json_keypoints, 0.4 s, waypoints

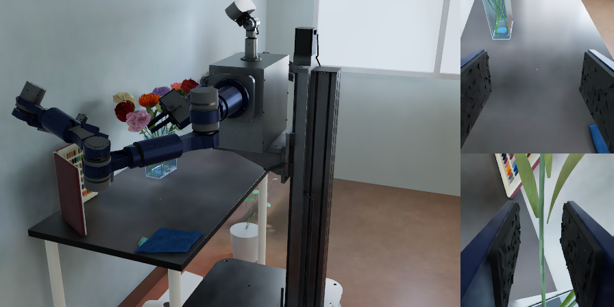R 523 -136 242, 61 61 -50, 77 -34 54, 23. L 456 310 345, -9 -88 -46, -100 9 1, 51. Base. Camera -491 1564 844, 35 -87 -34, -93 -37 0
{"right": {"points": [449.7, -209.3, 302.2, 506.8, -128.7, 230.8, 539.8, -143.1, 253.7]}, "left": {"points": [466.1, 416.4, 400.1, 420.5, 313.6, 345.3, 491.3, 307.2, 344.5]}, "base": [0.0, 0.0, 0.000]}

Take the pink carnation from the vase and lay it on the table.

{"right": {"points": [469.1, -189.3, 286.6, 526.5, -108.9, 215.3, 558.9, -123.0, 237.8]}, "left": {"points": [466.2, 416.4, 400.2, 420.2, 313.6, 345.3, 491.8, 307.1, 344.5]}}
